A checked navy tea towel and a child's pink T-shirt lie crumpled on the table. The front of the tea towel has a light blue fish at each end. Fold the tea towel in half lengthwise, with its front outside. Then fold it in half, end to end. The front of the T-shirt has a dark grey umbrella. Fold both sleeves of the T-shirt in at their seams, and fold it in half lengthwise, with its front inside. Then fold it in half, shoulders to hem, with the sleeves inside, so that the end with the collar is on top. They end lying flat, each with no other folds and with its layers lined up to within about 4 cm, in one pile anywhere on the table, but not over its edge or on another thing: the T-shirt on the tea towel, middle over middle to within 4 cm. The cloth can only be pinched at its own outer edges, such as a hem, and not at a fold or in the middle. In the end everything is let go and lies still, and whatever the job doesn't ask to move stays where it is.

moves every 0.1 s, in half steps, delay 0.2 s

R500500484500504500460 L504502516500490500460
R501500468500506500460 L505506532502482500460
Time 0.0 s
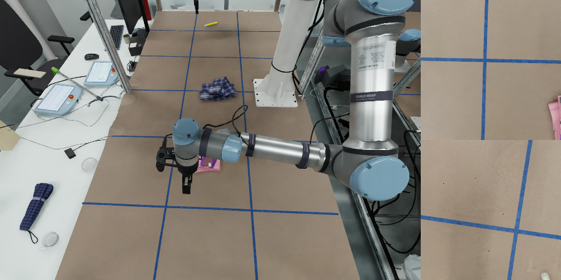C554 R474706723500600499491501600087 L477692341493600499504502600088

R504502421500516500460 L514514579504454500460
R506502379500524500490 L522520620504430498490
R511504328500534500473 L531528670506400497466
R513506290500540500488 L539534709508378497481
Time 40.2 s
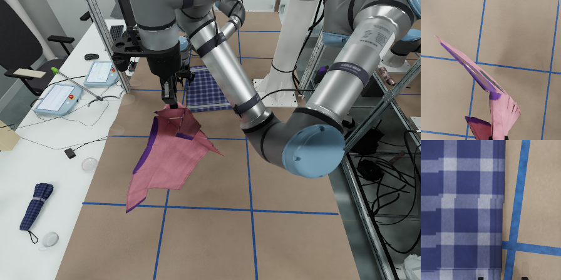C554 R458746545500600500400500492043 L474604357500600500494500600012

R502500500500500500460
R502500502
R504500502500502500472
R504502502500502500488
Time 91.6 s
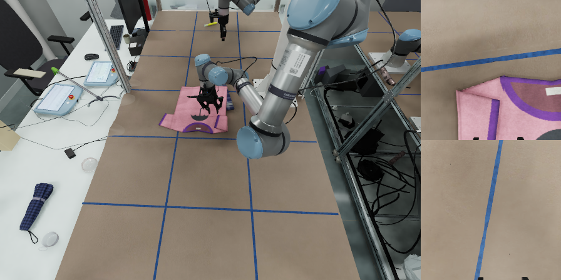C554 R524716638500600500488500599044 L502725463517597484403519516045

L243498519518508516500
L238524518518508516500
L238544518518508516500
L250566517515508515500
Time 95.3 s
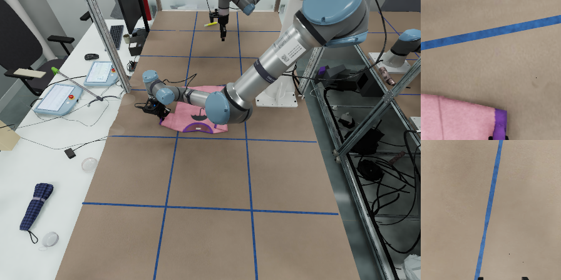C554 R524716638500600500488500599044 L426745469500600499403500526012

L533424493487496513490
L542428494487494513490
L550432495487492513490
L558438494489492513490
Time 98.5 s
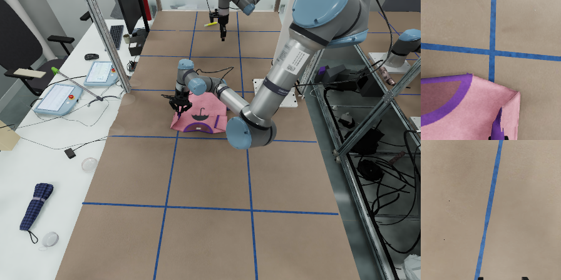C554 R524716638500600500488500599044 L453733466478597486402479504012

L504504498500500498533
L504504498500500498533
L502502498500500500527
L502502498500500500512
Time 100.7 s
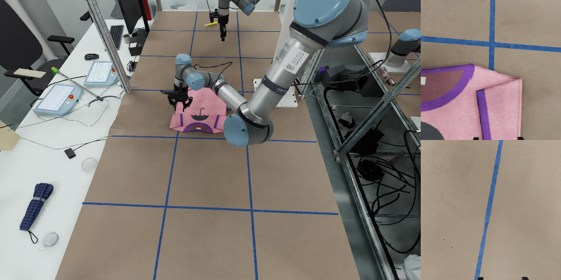C554 R524716638500600500488500599044 L453729472484598489401484505045

L460596602518508474500
L471592569512506483500
L480584540507504489500
L490562521503502494500
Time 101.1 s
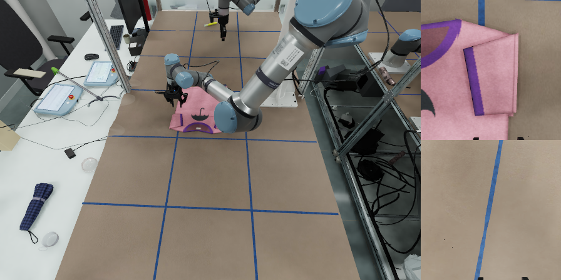C554 R524716638500600500488500599044 L448737487496600497400497508045

L497546512
L499528506
L500516504
L500508502
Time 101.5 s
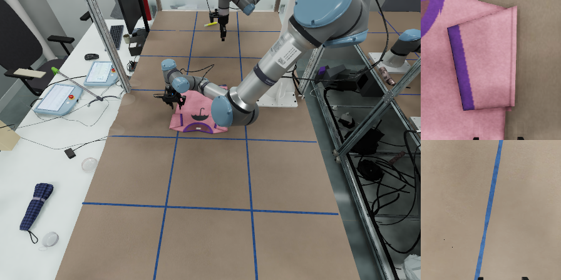C554 R524716638500600500488500599044 L446745490500600500400500509045

L500504502
hold
hold
hold
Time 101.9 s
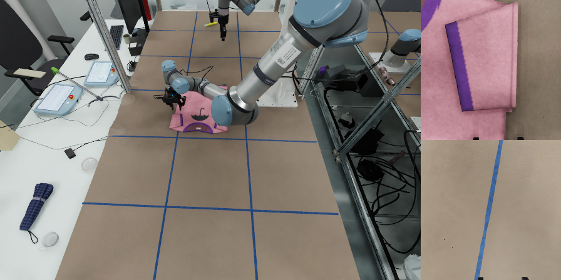C554 R524716638500600500488500599044 L446747491500600500400500509045

L500500500500500500460
L500500500500500500460
L500500500500500500460
hold
L500500500500500500465
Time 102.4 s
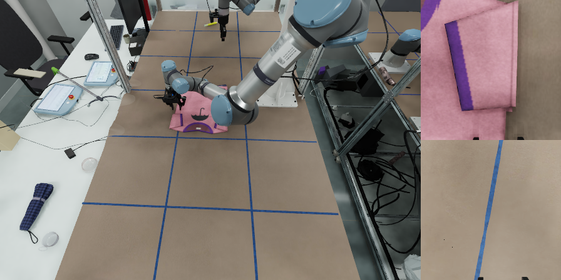C554 R524716638500600500488500599044 L446747491500600500400500509040

L500500500500500500481
L500500498500500500489
L500500498500500500489
L500500498500500500489
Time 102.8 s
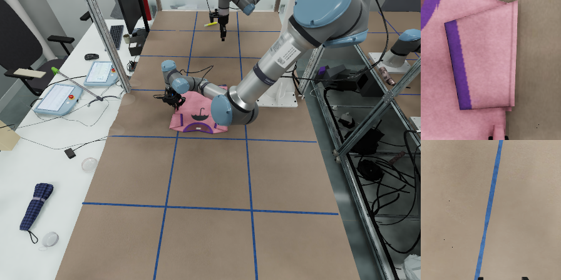C554 R524716638500600500488500599044 L446747491500600500400500509012

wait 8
L502486500500500502490
L504472500501500506490
L516432498501500514490
L526396497502500524490
L546356495503500534490
L562326494504500542490
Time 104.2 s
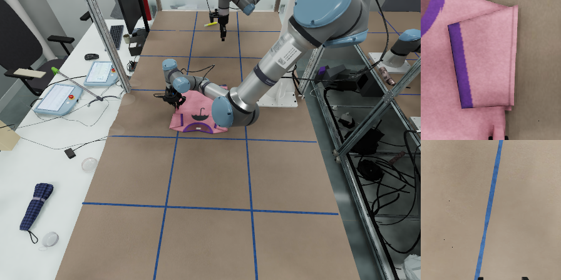C554 R524716638500600500488500599044 L447743491498600500400498509012

L588314493505500546490
L607310489505500550490
L633324487505500552490
L653340485505500552490
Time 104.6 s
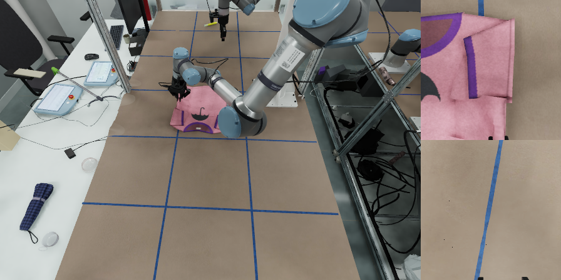C554 R524716638500600500488500599044 L453725490482598501402482509012

L675380483505500548490
L689416481504500544490
L695474481506500536490
L695520481505500532490
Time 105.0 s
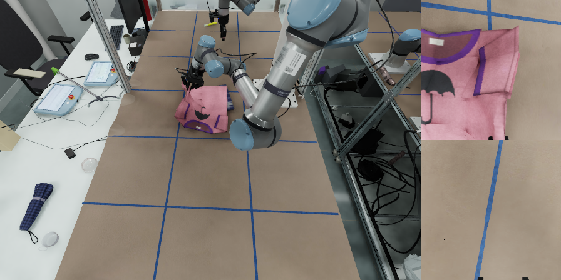C554 R524716638500600500488500599044 L471706489462592503408462509012

L685572484505500526490
L678608487504500522490
L668632488504500522490
L664648488502500522490
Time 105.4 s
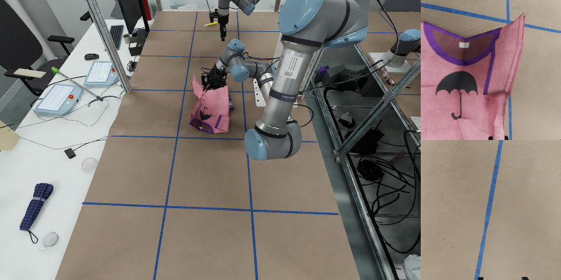C554 R524716638500600500488500599044 L494707486449586504414449508012

L647642487502500522490
L637636486502500522490
L607606489502500518490
L582580492501500514490
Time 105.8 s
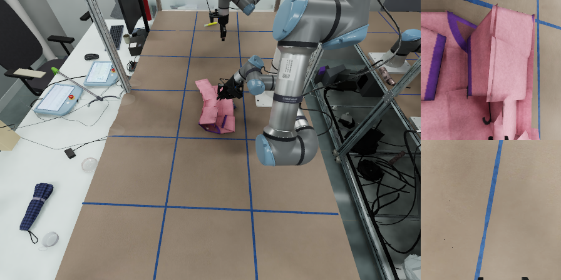C554 R524716638500600500488500599044 L513724485442581505419441507012

L554550495501500508490
L532530499
L518516500
L510508501
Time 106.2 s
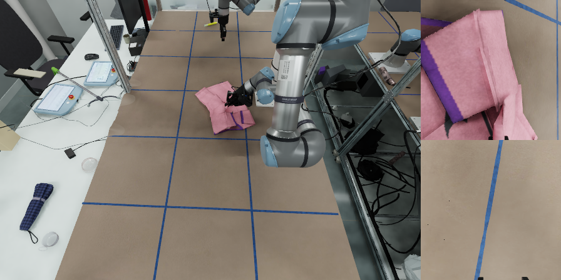C554 R524716638500600500488500599044 L523734484437577505423436507012

L504504500
L502504500
hold
hold
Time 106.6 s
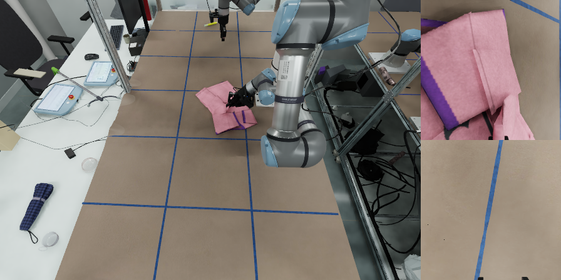C554 R524716638500600500488500599044 L525735484436577505423436507012

hold
hold
hold
hold
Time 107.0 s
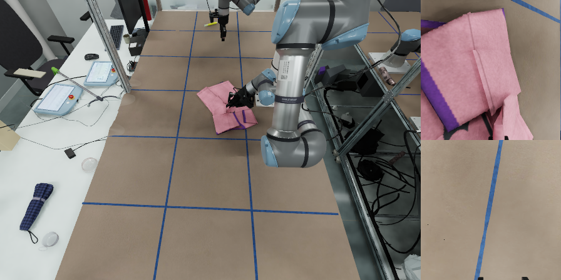C554 R524716638500600500488500599044 L525736484436577505423436507012

hold
hold
hold
hold
hold
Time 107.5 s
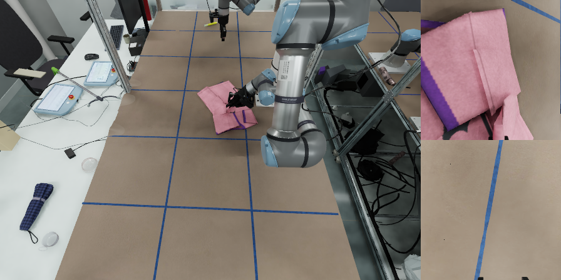C554 R524716638500600500488500599044 L525736484436577505423436507012

hold
hold
hold
hold
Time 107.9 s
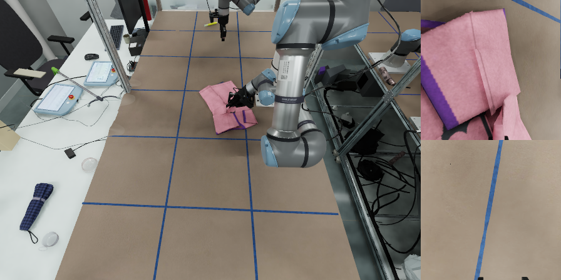C554 R524716638500600500488500599044 L525736484436577505423436507012

hold
hold
hold
hold
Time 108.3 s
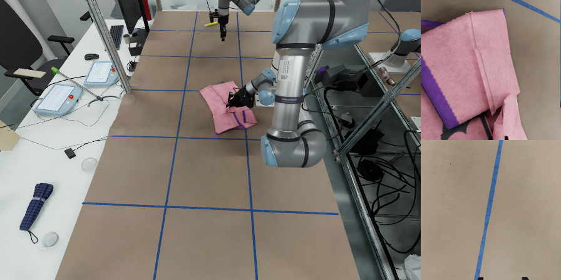C554 R524716638500600500488500599044 L525736484436577505423436507012

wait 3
L498492500
L496484500500498498490
L488462501499496494490
L482444500499496490490
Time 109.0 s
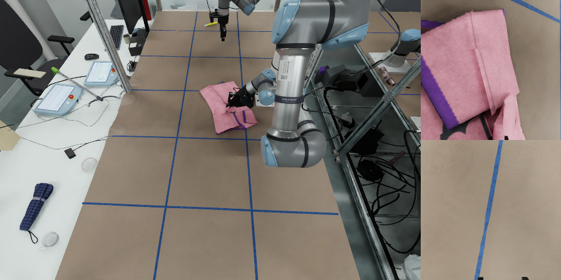C554 R524716638500600500488500599044 L525735484436577505423436507012

L468424501501494486490
L456410500500492482490
L440404502500492478490
L428404503500492476490
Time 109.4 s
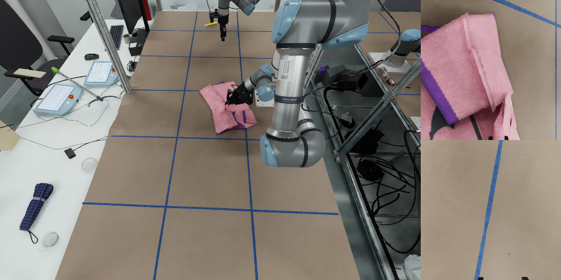C554 R524716638500600500488500599044 L523729484439579504421439506012

L416410502499492474490
L406418503499492472490
L396432502499494472490
L388442503499494472490
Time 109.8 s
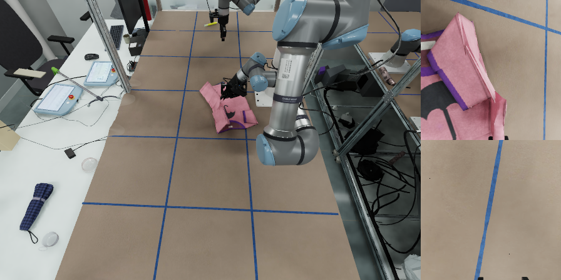C554 R524716638500600500488500599044 L514718484447585502415447503012

L382456502499494472490
L377466500499494472490
L381472500499494474490
L388476501500496476490
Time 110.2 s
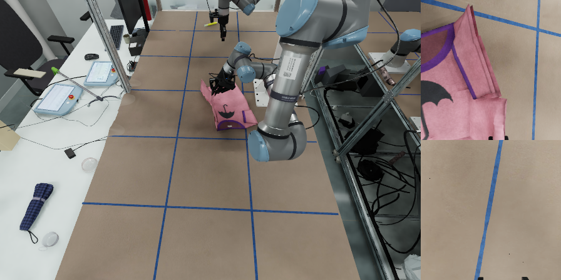C554 R524716638500600500488500599044 L501711485457590500410457501012

L408482501500496482490
L428486501501498486490
L454492499501498490490
L472496499501498494490
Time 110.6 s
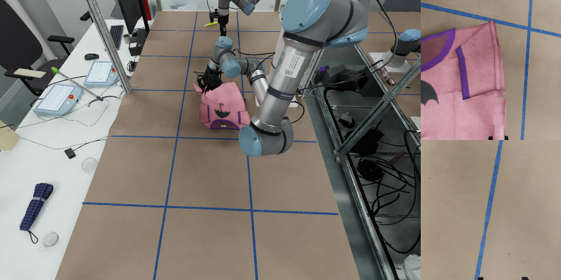C554 R524716638500600500488500599044 L488708485466594499406466499012

L486500499
L492500499
L496502500
hold
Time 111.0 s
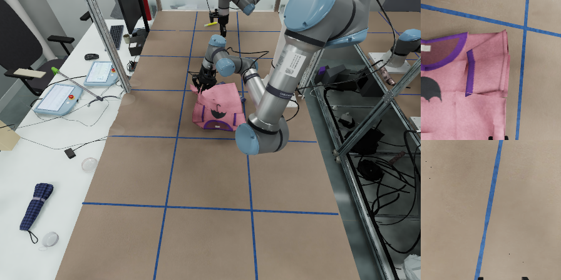C554 R524716638500600500488500599044 L484707485469595500405469498012

hold
hold
hold
hold
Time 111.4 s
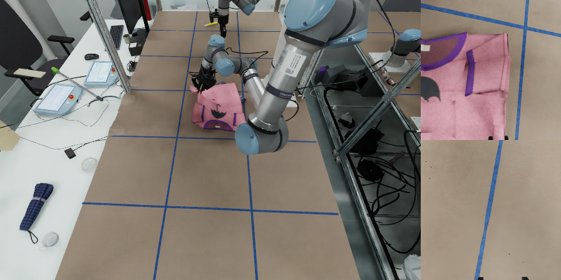C554 R524716638500600500488500599044 L484707485469595500405469498012

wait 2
R502498484498508500489 L498498500
R503498468498516500489 L494500501
R506498419494538499489 L484500500
R508496377492558497490 L474500499
R511496324487582495500 L462502500500502498490
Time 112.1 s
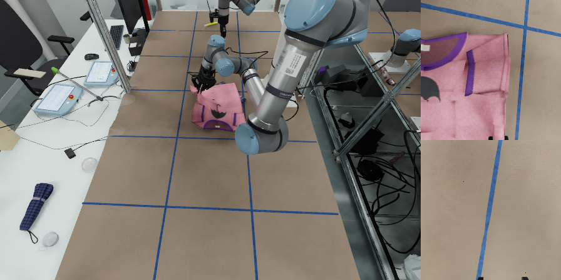C554 R524716637500600500491500600039 L483707485469595500405469498012

R515494287485602493500 L454502501
R516494259483614492500 L452502501
R519492245483622488500 L454502501
R521494239482626484500 L462502500
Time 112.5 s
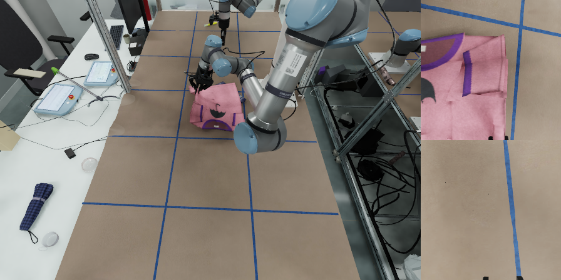C554 R525716618501600495521505598033 L479708485470595500405470498012

R520494235482628482500 L470500499500500498490
R520494235484626479500 L480500500
R520492235484626477500 L488500499
R520492255486616477500 L494500501
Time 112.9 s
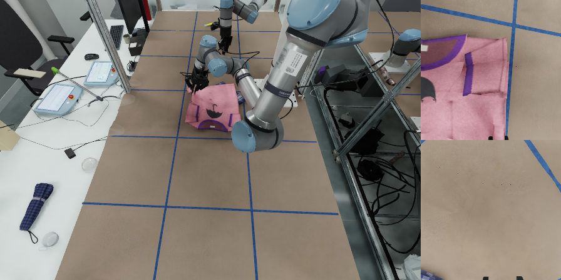C554 R527715588501599487567509573033 L475708485470595500405470499012

R518492271486608477500
R516494318488586481500
R512496360490566485500
R509498409493542491500
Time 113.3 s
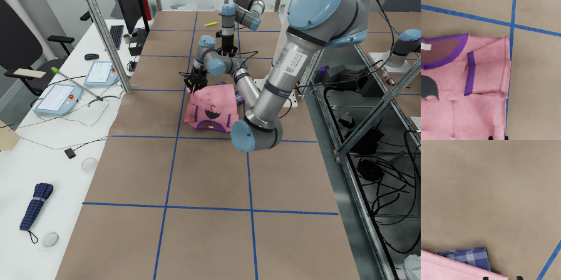C554 R529714558502598479595505532033 L474708485471596500404471498012

R507498445495524494500
R503500470498512496500
R502500484500506498500
R503500492
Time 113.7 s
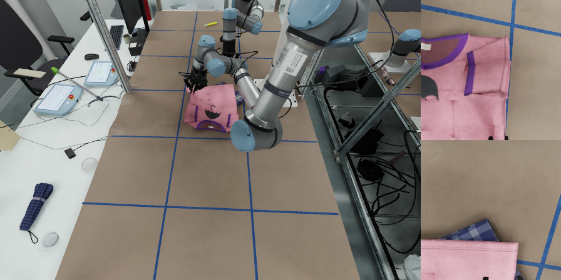C554 R530714545502597476599501511033 L474708485471596500404471498012

R504500496
hold
hold
hold
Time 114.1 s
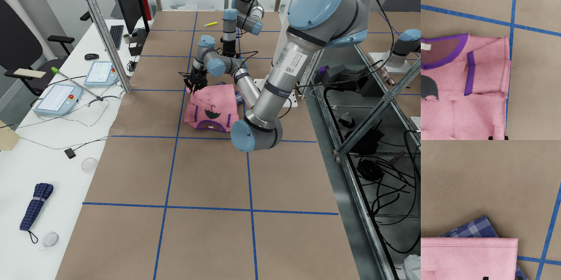C554 R530714544502597476600500509033 L473708485471596500404471499012

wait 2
R501506492
R504510481498500500500
R516526454496502500500
R525538427494502499500
R536554398492504499500
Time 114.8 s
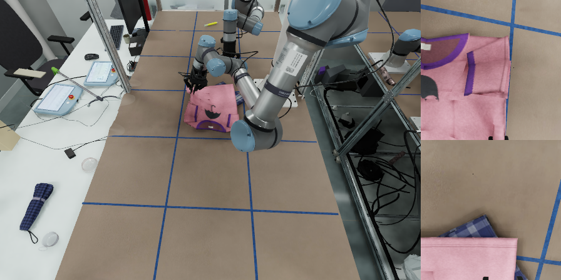C554 R531714543502597476600500509033 L473708485471596500404471499012

R544566375490504499500
R545568369490504499500
R545568369490504499500
R538556392492504499500
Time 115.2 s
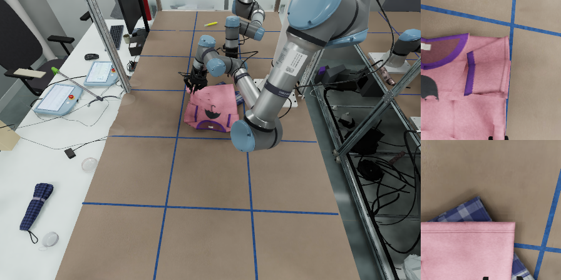C554 R534720532502596473600500507033 L473708485471596500404471499012

R530544415494504501500
R521528444
R513516467
R506508481
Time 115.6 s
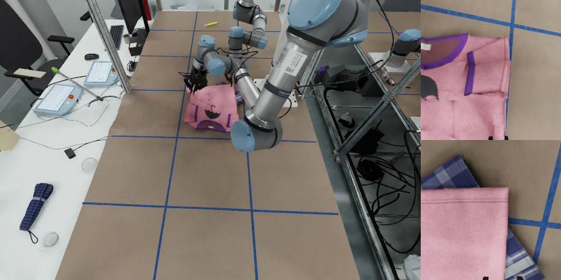C554 R539727519502595470600500506033 L473708485471596500404471499012

R503504490
R500500496
hold
hold
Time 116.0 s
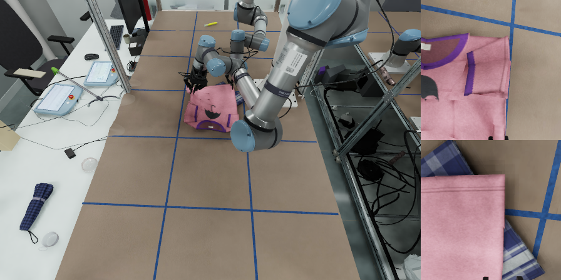C554 R540729515501595469600501505033 L473708485471596500404471498012

hold
hold
hold
hold
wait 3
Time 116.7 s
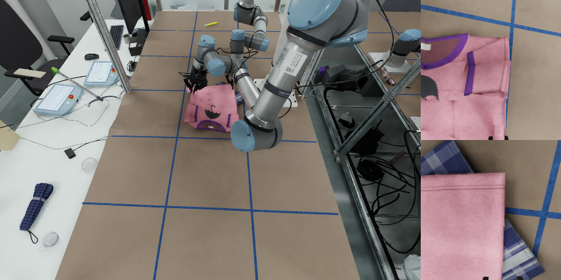C554 R540729515501595469600500505033 L473708485471596500404471498012

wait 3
R501518494
R501536488
R502562480
R503580472
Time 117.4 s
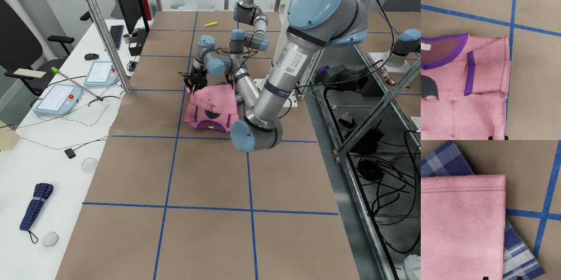C554 R540729516501595469600501505033 L473708485471596500404471498012

R503572474
R504560478
R504540483
R503524488
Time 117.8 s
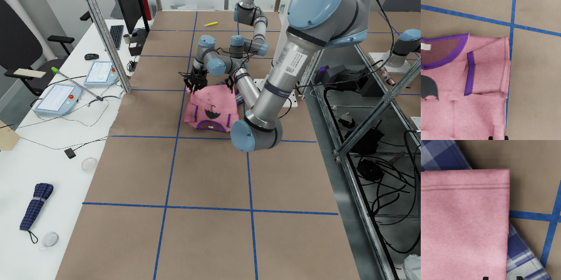C554 R540737513501595469600501505033 L473708485471596500404471498012

R503514492
R503506494
R504504496
R504502496
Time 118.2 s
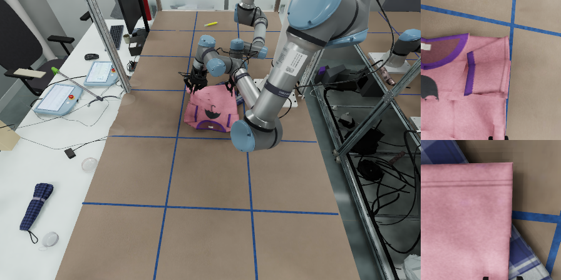C554 R540741512501595469600501505033 L473708485471596500404471498012

R504500496
R502500496
hold
hold
hold
